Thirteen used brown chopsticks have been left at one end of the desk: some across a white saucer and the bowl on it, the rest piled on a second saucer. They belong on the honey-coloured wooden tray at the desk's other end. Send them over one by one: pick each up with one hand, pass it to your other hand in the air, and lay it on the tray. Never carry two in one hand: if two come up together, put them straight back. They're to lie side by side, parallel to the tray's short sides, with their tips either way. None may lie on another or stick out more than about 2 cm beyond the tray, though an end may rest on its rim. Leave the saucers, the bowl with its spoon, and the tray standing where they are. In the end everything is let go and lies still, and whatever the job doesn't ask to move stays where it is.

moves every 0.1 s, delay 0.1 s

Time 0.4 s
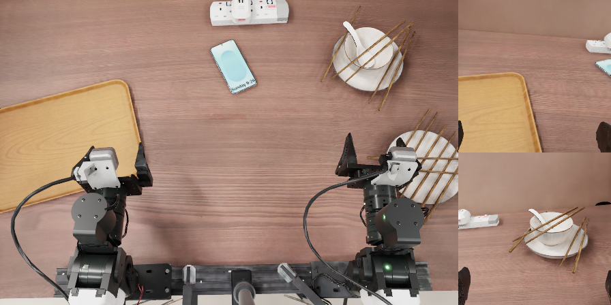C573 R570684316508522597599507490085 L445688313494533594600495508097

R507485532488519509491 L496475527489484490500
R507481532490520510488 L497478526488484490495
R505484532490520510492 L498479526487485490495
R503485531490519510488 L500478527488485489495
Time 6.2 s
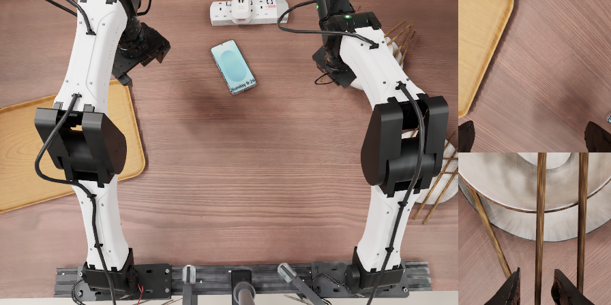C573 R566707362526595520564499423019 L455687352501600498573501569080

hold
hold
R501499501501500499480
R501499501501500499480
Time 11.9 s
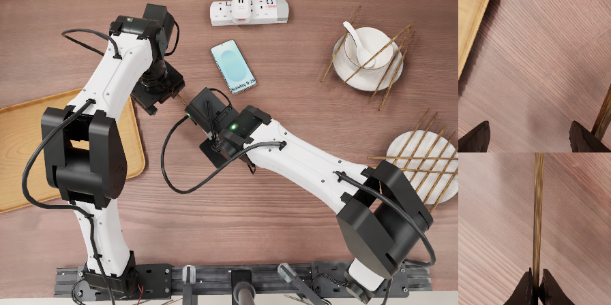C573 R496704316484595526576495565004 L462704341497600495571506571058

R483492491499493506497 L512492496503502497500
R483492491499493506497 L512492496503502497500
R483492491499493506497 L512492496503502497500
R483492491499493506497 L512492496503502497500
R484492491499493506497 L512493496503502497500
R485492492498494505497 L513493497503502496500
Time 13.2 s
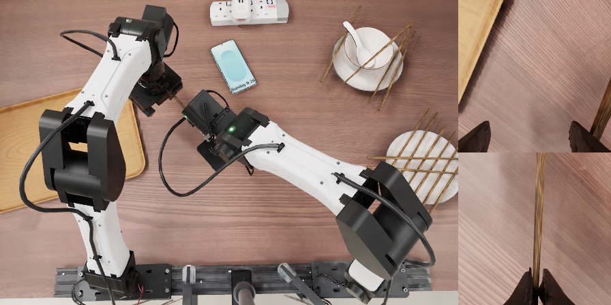C573 R495704315483595526575496566004 L461703340494600495570508571058

R489493494499495504497 L517495500503502494500
R489493494499495504497 L517495500503502494500
R489493494499495504497 L517495500503502494500
R489493495499495504497 L517495500502502494500
R490493495499495504497 L517495500502502494500
R490493495499495504497 L517495500503502494500
R491493496499495504497 L518495501503502494500
R491493496499495504497 L518495501503502494500
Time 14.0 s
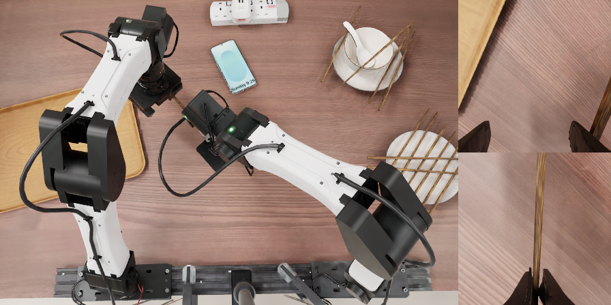C573 R494704315482595525575497566004 L460703340493600495570508571057

R491493496499495504497 L518495501503502494500
R491493496499495504497 L518495501503502493500
R491493496499495504497 L518495501503502493500
R491493496499495504497 L518495501503502494500
R491493496499496504497 L518495501503502493500
R491493496499496503497 L518495501503502493500
R491493496499495503497 L518495501503502493500
R487490494499494505497 L518485501503502493500
R485487493499492506497 L518478501503502493500
R485487493499492506497 L519476502504502493500
R488487496500493505497 L521472509507502492500
R489487497501495505497 L521470511508502492500
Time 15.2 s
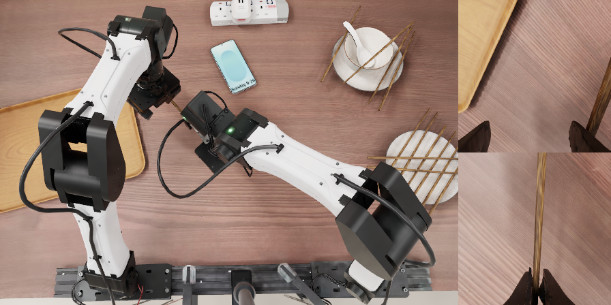C573 R493703314479595523573499568004 L459701337492599490570513570057

R490488497501495504497 L522469512508502491500
R492489496500495503497 L522471512508502491500
R493491496500495503497 L522474512509502491500
R496494497500497502497 L522476512509502491500
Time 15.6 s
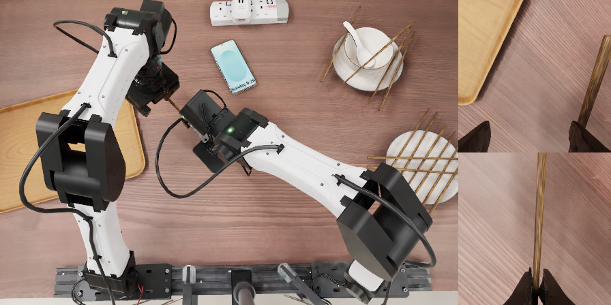C573 R491702314478594524573500569004 L460697337492599490570513570057

R499496498500498501497 L522477511508502492500
R519499516503510496497 L510478505505501496500
R530501529505517493497 L502481505505500498500
R532501532506518492497 L500485502503500500500
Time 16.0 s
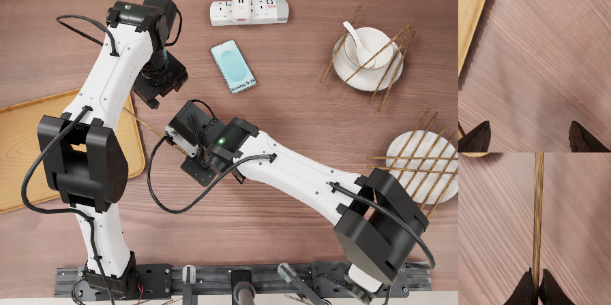C573 R483702305467594514559509580004 L466693341500600496572503569057

R532501532506519492497 L498488501
R532501532506519492497 L498489502503500500500
R532501532506519492497 L498490501
R532501532506519492497 L498490501
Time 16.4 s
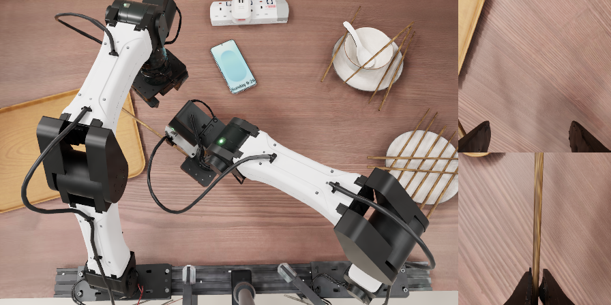C573 R483702305467594513559509580004 L466693341501600496572502569057

R532501533506519492497 L498490501
R532501533506519492497 L498490501503500501500
R532501533506519492497 L497490501503500501500
R532501533506519492497 L497490501503500501500
R532501533507519492497 L497490501503500501500
R529501529506518492497 L497490501503500501500
R524500523506515492497 L497490501503500501500
R521500519506513493497 L498491501
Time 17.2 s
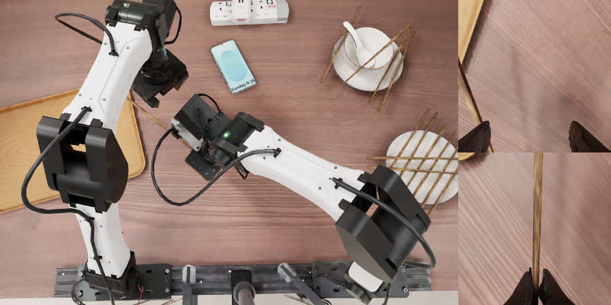C573 R486702308469594515563508577004 L466692341501600496572502569057

R520500519506512493497 L498491501
R519500518506512493497 L498493501
R519500518506512494497 L498496501
R519500518506512494497 L498496501
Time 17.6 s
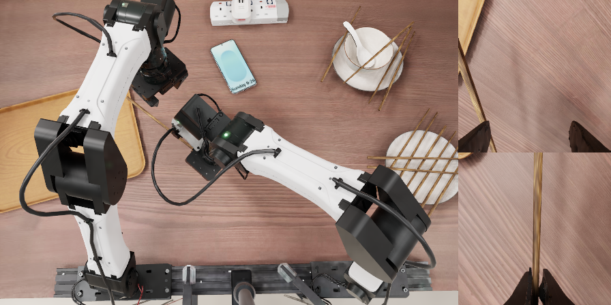C573 R486702309469594516563508577004 L466691341501600497572501569057

R519500518506512494497 L498496501
R519500518506512494497 L498496501
R519500518506512494497 L498497501
R518500517505511494497 L498497501
R515501513505508494497 L498497501
R511502508504505495497 L498497501
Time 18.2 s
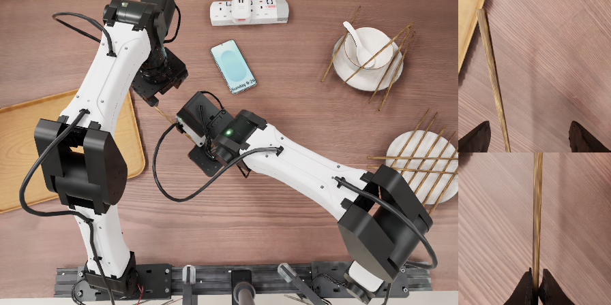C573 R489701312473594520569505572004 L466691341501600497572501569057

R509501506503503496497 L498497501
R508502505503503496497 L498497500
R508502505503502496497 L498498500
R508502505502502496497
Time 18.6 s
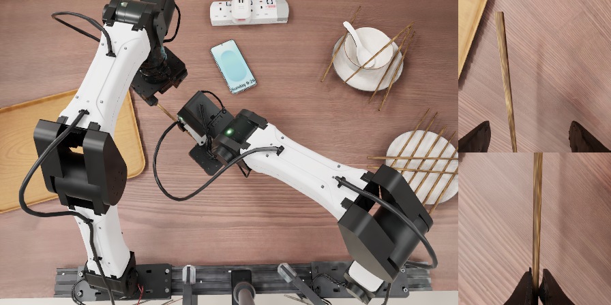C573 R489701312473594521570504572004 L466690341500600498572501569057

R508502505502502496497
R508502505502502496497
R507502505503502496497
R507501505503502496497
R507501505503502496497
R507501504502502496497
R507501504502502496497
R507501505503502496497
R506501505503502497497
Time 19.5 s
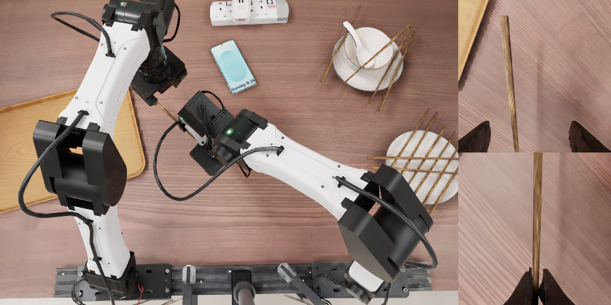C573 R489702312474594520570504571004 L466690341500600498572501569057

R506501505503502497497
R506501505503502497497
R506501505503502497497
R506501505503502497497 L497502497500499500522
R505501504502502497497 L494504495500499500522
R504501503 L494513494499499500510
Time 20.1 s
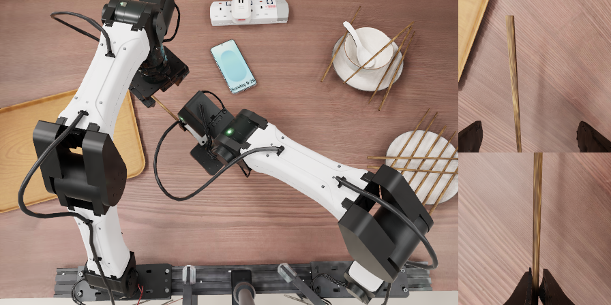C573 R490701313475594522571502571004 L466689340500600499572501569079

R503501502 L496522493
R502501501 L496527494497499501500
R502501500 L496523494496499501500
R502501500 L496519495497499500479
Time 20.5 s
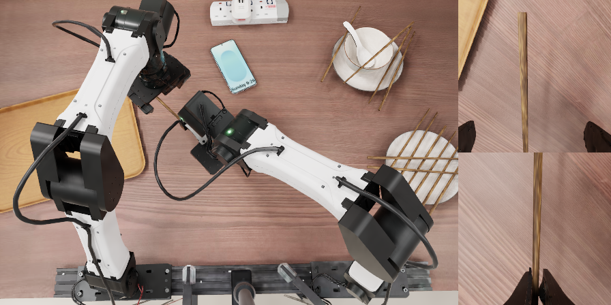C573 R490701313476594523571501570004 L465694339500600499572501569079

R502501500 L497518497498499500479
R502501500 L497519495497499500489
R502502500 L498518495
R501501500 L498519495
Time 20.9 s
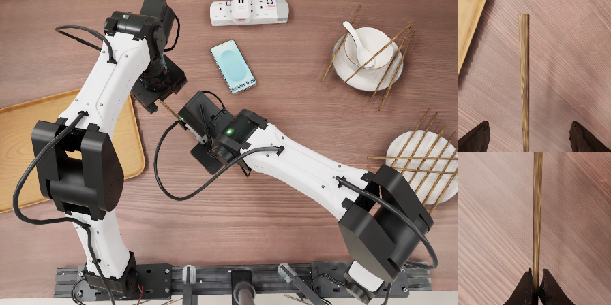C573 R490701313476594523571501570004 L465696340500600499572500570058

L498519495
L498516495
L498513495
L498512496
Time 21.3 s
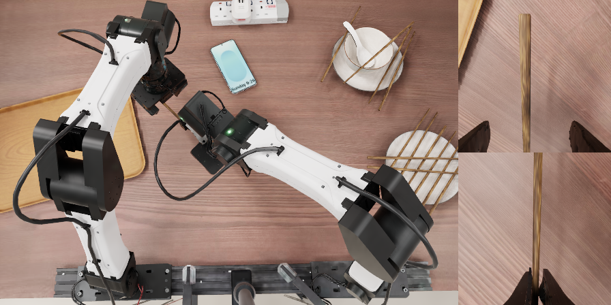C573 R490702313476594523571501570004 L465698340500600499572500570058

L498512496
L498512496
L498512496
L498512496
L498510496
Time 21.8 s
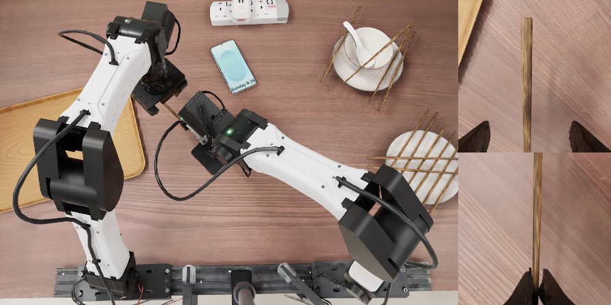C573 R491702313477594523571500570004 L465699339500600499572501570058

L499507497
L500507498
L500506498
L500506498
L500506498
L500506498
L500506498
L500505499
